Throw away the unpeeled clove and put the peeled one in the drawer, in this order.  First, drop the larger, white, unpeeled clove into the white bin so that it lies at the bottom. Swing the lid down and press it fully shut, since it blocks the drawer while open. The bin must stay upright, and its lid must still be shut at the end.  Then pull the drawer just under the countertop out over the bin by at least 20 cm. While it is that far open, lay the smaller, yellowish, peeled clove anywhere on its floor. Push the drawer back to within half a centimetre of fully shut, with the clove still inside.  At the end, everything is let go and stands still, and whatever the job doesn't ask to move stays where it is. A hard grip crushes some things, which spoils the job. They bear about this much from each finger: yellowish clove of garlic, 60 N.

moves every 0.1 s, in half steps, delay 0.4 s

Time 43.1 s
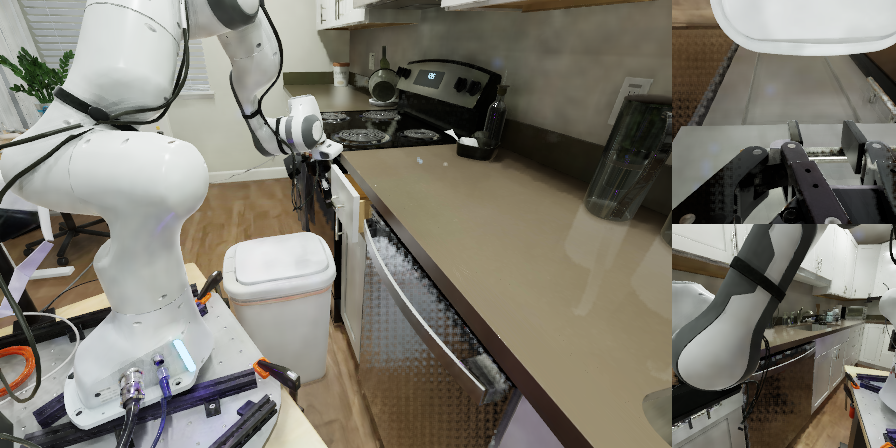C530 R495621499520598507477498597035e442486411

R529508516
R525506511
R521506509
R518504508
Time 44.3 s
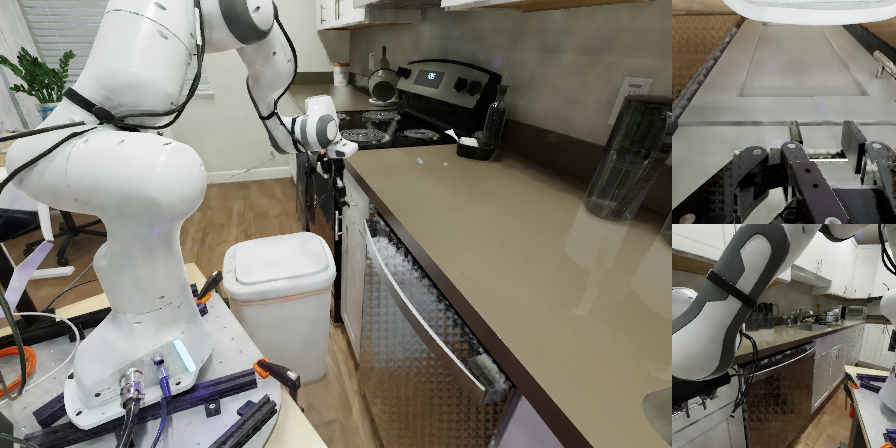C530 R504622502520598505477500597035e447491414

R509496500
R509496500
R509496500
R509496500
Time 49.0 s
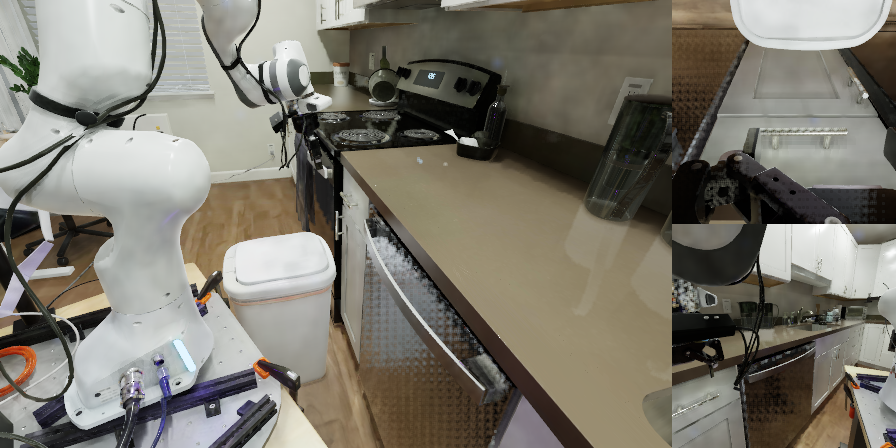C530 R485589498520598504477500597088e435471395

done
